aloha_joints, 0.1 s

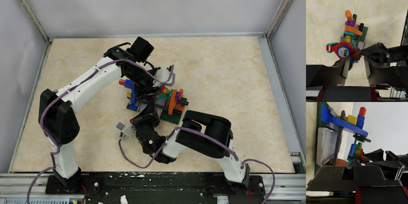R joints 70 118 43 64 58 -99, 294 10 113, 98 19 -12, 6 31 95, 0. L joints -38 110 102 -61 24 53, 311 6 163, 0 -53 -85, -99 9 -6, 48. Camera -167 -35 953, 49 4 -87, 1 -100 -4
[-0.660, 1.913, 1.773, -1.064, 0.427, 0.932, 0.56, 1.223, 2.060, 0.756, 1.119, 1.014, -1.723, 0.00]

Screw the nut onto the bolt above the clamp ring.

[-0.698, 1.770, 1.561, -0.742, 0.246, 0.412, 0.58, 1.223, 2.060, 0.756, 1.119, 1.014, -1.723, 0.00]
